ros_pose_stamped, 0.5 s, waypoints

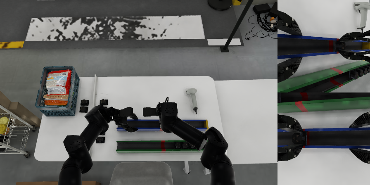R 493 -138 68, 0 0 -100, 100 -5 0, 32. L 499 22 46, -2 -61 -79, -100 4 0, 62. Camera 70 6 1362, 45 0 -90, -4 -100 -1
right_pose: {position: {x: 0.4928, y: -0.1383, z: 0.0681}, orientation: {x: 0.724, y: 0.689, z: 0.002, w: 0.001}}
right_gripper: {position: 0.0318}
left_pose: {position: {x: 0.4993, y: 0.0224, z: 0.0463}, orientation: {x: 0.654, y: -0.683, z: 0.225, w: 0.233}}
left_gripper: {position: 0.0624}

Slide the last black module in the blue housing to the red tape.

right_pose: {position: {x: 0.4934, y: -0.1223, z: 0.0681}, orientation: {x: 0.725, y: 0.689, z: 0.001, w: 0.001}}
right_gripper: {position: 0.0000}
left_pose: {position: {x: 0.4993, y: 0.0216, z: 0.0462}, orientation: {x: 0.654, y: -0.682, z: 0.225, w: 0.236}}
left_gripper: {position: 0.0220}
